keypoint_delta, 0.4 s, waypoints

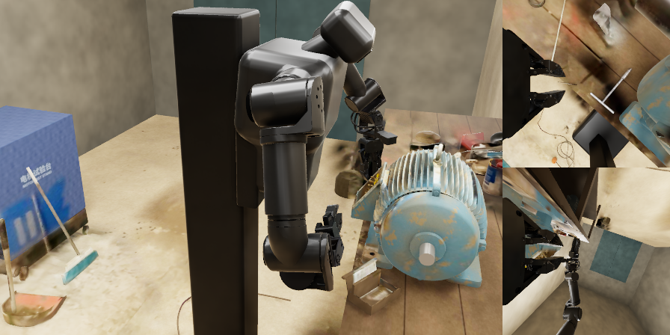R 270 727 1252, 33 -7 94, -34 -94 5, 27. L 477 783 1626, 8 99 -7, -92 5 -39, 35. Camera 861, 0 42 91, 100 0 0

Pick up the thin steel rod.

R500500500501504500498496500 L511505511474498526489503508
